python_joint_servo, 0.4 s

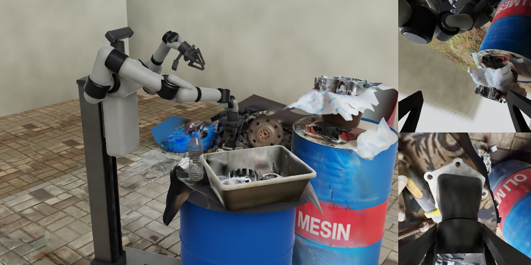R joints -61 -19 -69 -49 -37 -18 -70, 446 232 93, 9 10 -99, 18 98 11, 42. L joints 45 70 125 -141 29 -37 -88, 278 253 415, 77 -3 -64, -33 84 -43, 89. Camera 961 -1651 823, -32 88 -34, 94 34 0
right.servo_j([-1.058, -0.334, -1.210, -0.860, -0.648, -0.316, -1.214])
right.gripper.move(0.042)
left.servo_j([0.783, 1.214, 2.188, -2.464, 0.509, -0.650, -1.533])
left.gripper.move(0.089)

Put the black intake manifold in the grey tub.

right.servo_j([-1.252, -0.090, -1.147, -1.097, -0.444, -0.280, -1.329])
right.gripper.move(0.000)
